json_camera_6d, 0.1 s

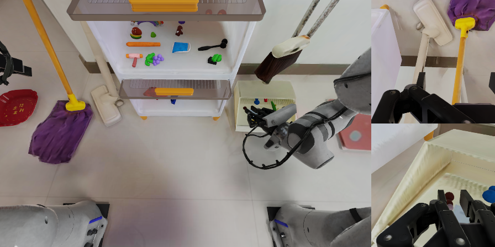R 302 -63 777, -41 -55 73, 89 -41 18, 28. L -432 -126 417, 2 -4 100, -100 1 2, 89. Camera 711, -1 -43 -90
{"right": {"position": [0.302, -0.063, 0.777], "rotation": [-0.200, -0.724, -0.660, 0.892, -0.414, 0.184], "gripper": 0.028}, "left": {"position": [-0.432, -0.126, 0.417], "rotation": [0.014, 0.999, 0.044, -1.000, 0.013, 0.025], "gripper": 0.089}}

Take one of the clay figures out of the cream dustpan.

{"right": {"position": [0.297, -0.071, 0.791], "rotation": [-0.190, -0.733, -0.653, 0.899, -0.397, 0.184], "gripper": 0.029}, "left": {"position": [-0.432, -0.126, 0.417], "rotation": [0.014, 0.999, 0.044, -1.000, 0.013, 0.025], "gripper": 0.089}}
